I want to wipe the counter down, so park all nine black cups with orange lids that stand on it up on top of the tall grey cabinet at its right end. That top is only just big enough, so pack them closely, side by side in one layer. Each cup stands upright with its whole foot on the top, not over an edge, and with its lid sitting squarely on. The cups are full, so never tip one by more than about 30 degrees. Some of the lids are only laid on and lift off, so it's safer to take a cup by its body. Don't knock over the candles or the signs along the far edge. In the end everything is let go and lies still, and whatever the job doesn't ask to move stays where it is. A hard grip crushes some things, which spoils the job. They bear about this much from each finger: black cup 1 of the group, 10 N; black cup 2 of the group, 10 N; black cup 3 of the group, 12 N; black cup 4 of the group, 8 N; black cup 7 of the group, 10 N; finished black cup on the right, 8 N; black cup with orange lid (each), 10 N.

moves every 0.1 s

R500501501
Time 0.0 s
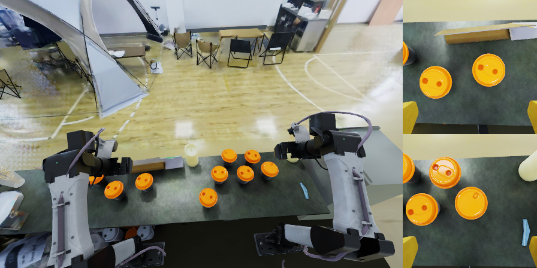C550 R587641343496589546600502506094 L411643326496589545600500510094

R501505503501499501500
R502510505503498503500
R502515508505497505500
R502517508508495506500
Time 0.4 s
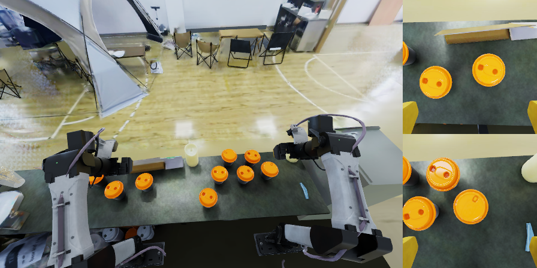C550 R589647346493588547600504506094 L411643326496589545600500510094

R502518507511493507500
R501521506513491508500
R501525504514490508500
R500528502516488508500
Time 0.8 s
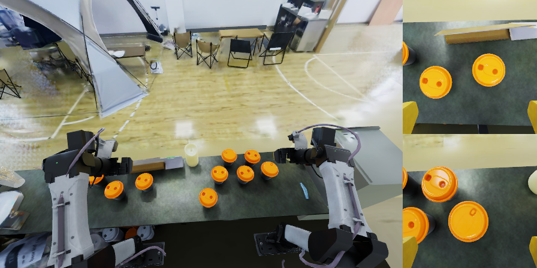C550 R592657349485581557599511510094 L411643326496589545600500510094

R499529499517487507500
R497529495519487506500
R495528492520487505500
R493527489520486504500
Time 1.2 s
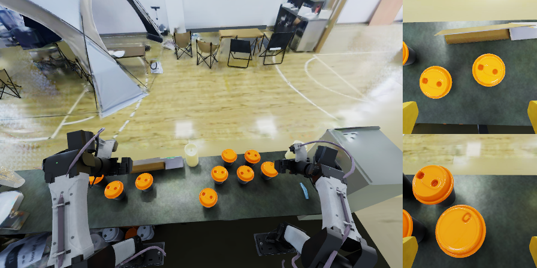C550 R595670348477568569597513519094 L411643326496589545600500510094

R491525487520486502500
R489523485521487501500
R487520483521488500500
R486517482519489499500
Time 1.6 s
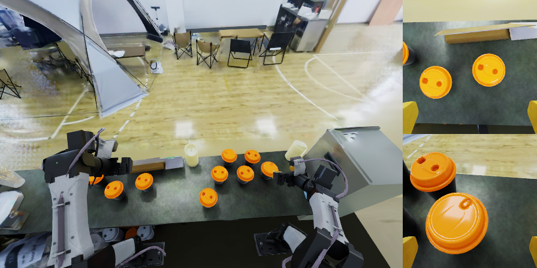C550 R595682343471554579595510529094 L411643326496589545600500510094

R485513483517489499500
R486509486515490498500
R488504490513492498500
R490499493510493498500
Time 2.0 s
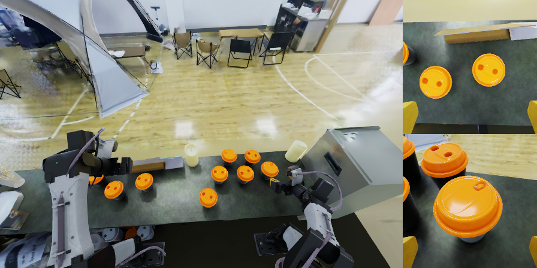C550 R592687338466545583594505535094 L411643326496589545600500510094

R493496496507495499500
R496494499506496499500
R498494500505497499500
R498494500504498499500
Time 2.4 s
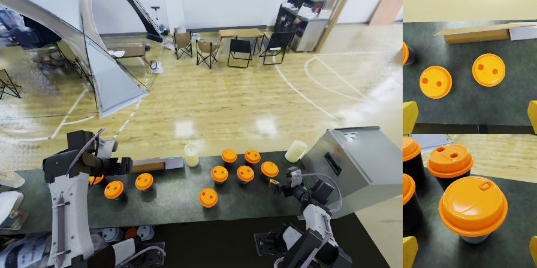C550 R591687338465542583593504537094 L411643326496589545600500510094

R498495500504498499500
R498495500503498499500
R499496500503498499500
R499497500
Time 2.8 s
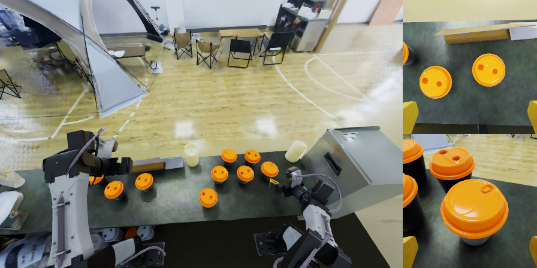C550 R591686338464540584592503539094 L411643326496589545600500510094

R500497500
R500499500
hold
hold
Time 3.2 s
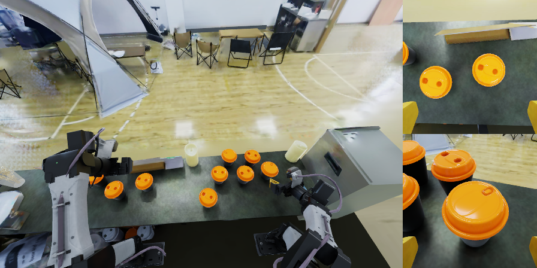C550 R591686338463540584592502539094 L411643326496589545600500510094

hold
R500509503
R499517507
R496523507497501502500
R494525506495501504500
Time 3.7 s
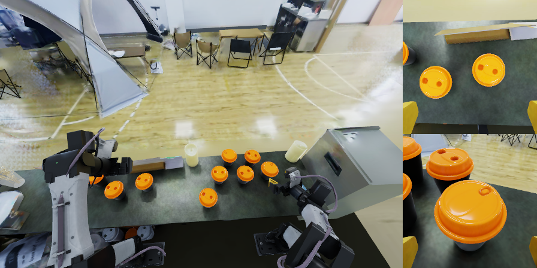C550 R591689340463537585591497540094 L411643326496589545600500510094

R496522506495502504500
R497520506494503504500
R497518506494503503500
R498517506495503503500
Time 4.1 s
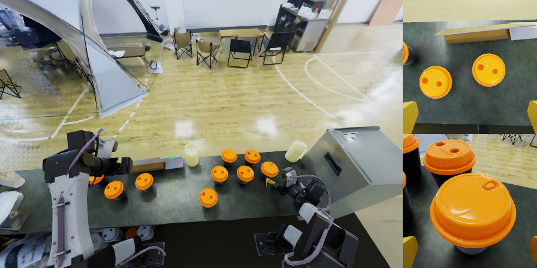C550 R590693342463537585591498541094 L411643326496589545600500510094

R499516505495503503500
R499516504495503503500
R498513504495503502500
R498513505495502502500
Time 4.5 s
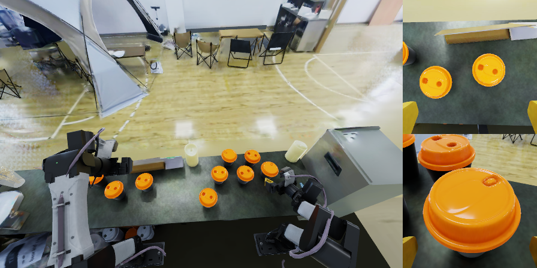C550 R589696344463538585591499540094 L411643326496589545600500510094

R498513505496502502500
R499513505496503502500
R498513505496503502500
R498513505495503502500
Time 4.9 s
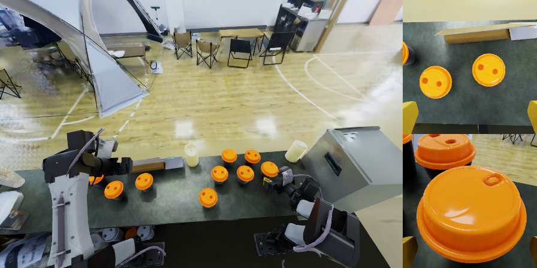C550 R589698346463537585591499540094 L411643326496589545600500510094

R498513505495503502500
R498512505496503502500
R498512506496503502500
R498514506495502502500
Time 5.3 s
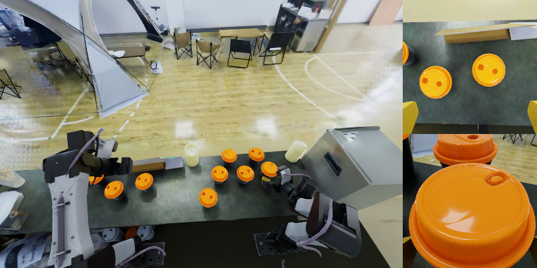C550 R588700348463538585591499540094 L411643326496589545600500510094

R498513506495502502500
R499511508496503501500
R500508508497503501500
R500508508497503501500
